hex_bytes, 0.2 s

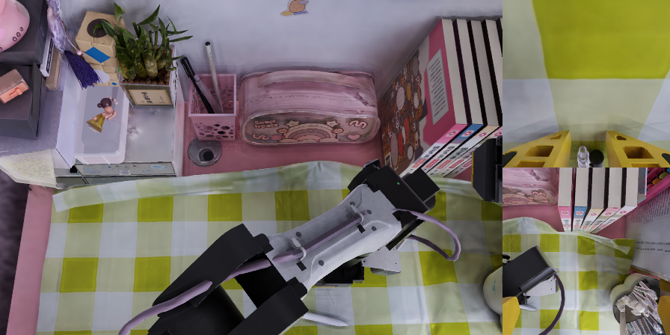R 297 508 218, -4 90 44, 100 3 3, 94. L 106 800 184, -23 97 -3, 5 -2 -100, 23. Camera 813, 0 92 39, 100 0 0

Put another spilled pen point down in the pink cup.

8008008008008008000007B67F47BE8308367F2C4F
